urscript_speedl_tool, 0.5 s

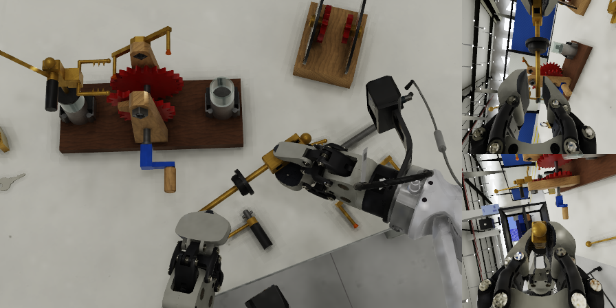R 63 748 246, -87 25 43, 22 97 -12, 16. L -24 755 165, 24 6 97, 22 97 -11, 19. Camera 925, 0 95 31, 100 0 0

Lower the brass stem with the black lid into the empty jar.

speedl(in_tool([0.026, -0.042, 0.033, -0.26, 0.13, -0.40]), a=5) # right
rq_move(255) # right
speedl(in_tool([-0.059, -0.014, -0.068, -0.10, 0.13, -0.44]), a=5) # left
rq_move(216) # left
